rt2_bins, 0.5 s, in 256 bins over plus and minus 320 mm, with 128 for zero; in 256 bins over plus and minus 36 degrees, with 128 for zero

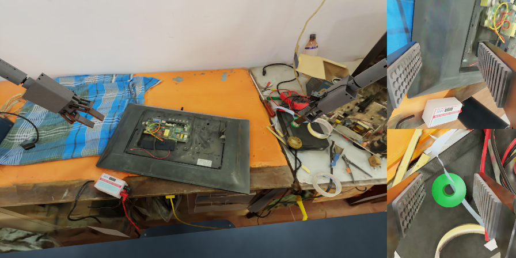R 497 -477 87, 22 27 -94, 77 -64 0, 44. L 511 298 129, -6 -59 -80, -3 -81 59, 51. Base. Head -6 53. Camera 61 -5 634, 60 -6 -80, -10 -100 1

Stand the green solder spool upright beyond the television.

0 128 129 122 128 127 128 116 128 128 128 128 128 128 86 128 128 128 128 128
